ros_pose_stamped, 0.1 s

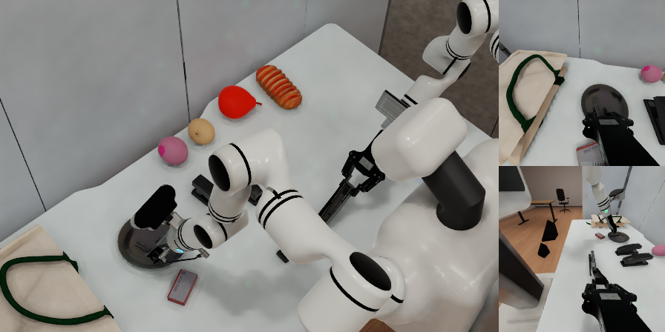R 284 -143 89, 3 77 -64, 100 -3 0, 28. L 469 239 47, 54 9 -84, 19 -98 2, 24. Camera -230 621 1426, 43 -39 -82, -68 -74 0
right_pose: {position: {x: 0.2843, y: -0.1434, z: 0.0888}, orientation: {x: -0.649, y: -0.632, z: -0.305, w: 0.293}}
right_gripper: {position: 0.0279}
left_pose: {position: {x: 0.4689, y: 0.2388, z: 0.0470}, orientation: {x: -0.954, y: -0.092, z: -0.286, w: 0.020}}
left_gripper: {position: 0.0237}

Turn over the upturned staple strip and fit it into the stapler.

right_pose: {position: {x: 0.2843, y: -0.1434, z: 0.0887}, orientation: {x: -0.650, y: -0.632, z: -0.304, w: 0.292}}
right_gripper: {position: 0.0245}
left_pose: {position: {x: 0.4698, y: 0.2383, z: 0.0406}, orientation: {x: -0.953, y: -0.104, z: -0.283, w: 0.026}}
left_gripper: {position: 0.0232}
